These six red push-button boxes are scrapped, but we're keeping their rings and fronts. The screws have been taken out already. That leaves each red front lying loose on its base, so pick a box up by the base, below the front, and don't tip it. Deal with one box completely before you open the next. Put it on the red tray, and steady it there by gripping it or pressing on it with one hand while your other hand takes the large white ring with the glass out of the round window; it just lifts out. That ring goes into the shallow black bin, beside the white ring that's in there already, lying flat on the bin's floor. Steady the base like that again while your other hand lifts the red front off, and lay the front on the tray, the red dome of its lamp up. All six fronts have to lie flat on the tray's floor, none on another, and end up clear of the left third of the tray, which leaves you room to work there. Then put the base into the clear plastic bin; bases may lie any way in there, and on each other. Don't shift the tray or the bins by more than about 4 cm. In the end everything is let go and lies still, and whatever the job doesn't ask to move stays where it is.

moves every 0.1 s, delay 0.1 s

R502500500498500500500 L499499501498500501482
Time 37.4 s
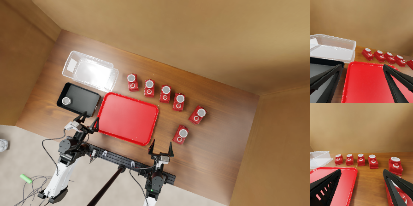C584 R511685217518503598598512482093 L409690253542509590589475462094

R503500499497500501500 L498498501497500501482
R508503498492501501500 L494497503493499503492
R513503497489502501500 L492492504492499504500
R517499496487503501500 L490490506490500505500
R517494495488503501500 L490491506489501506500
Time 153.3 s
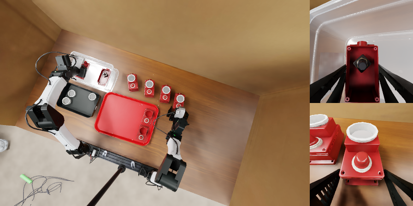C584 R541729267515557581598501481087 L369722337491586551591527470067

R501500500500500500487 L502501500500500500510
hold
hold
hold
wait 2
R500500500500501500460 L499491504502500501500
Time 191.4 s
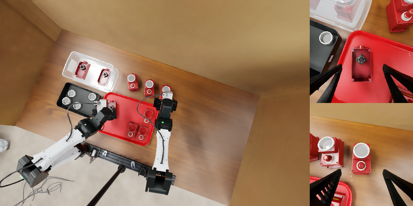C584 R517707281511576565599500484093 L425712263499587550600499504092

L497506500499501501500
L498504501
L498502501
L498500501
L498500502
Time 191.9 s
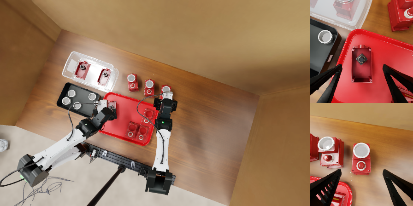C584 R517707282511576565599500484093 L425713263498587549600500504092

L498500502
L498500501
L498500501
L498500501
L498500501
L498500501
L498500501
L498500501
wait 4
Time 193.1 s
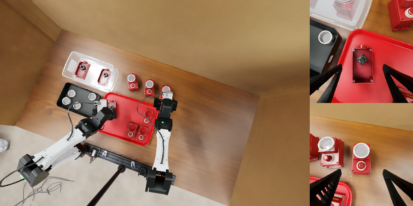C584 R517707282511576565599500484093 L424714263498587549600501503092

R499499500 L501503500
R498499500 L500507500
R498499500 L500518500500499500500
L499528499499497500500
L497534498498497501500
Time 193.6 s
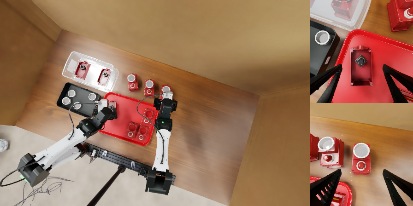C584 R517707282511576565599500484093 L425716264500586551600499503092

L496534497498497501500
L495525500500497502500
L493517501501496503500
L494508502501496502500
L494503502501496502500
